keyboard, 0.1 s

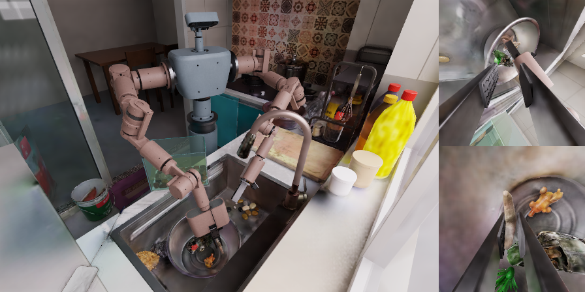R -6 839 529, 27 94 -19, -91 18 -37, 13. L 66 703 644, -52 65 -56, -1 -66 -75, 30. Camera 706, 0 56 83, 100 0 0

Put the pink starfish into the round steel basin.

R> f2 x2 L> x1
